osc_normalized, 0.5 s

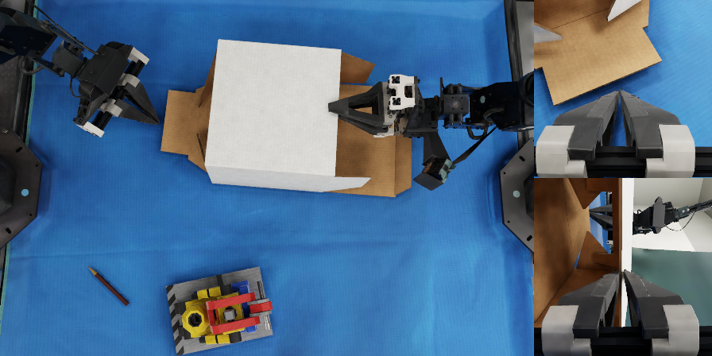R 117 -95 125, 0 100 -10, -2 10 100, 3. L 130 205 22, -35 -68 -64, -89 46 0, 0. Camera -129 24 789, 20 -2 -98, 1 -100 2

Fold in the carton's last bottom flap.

[0.000, 0.000, 0.000, 0.000, 0.000, 0.000, 1.00, -0.009, -0.123, 0.120, 0.002, 0.002, -0.002, 1.00]
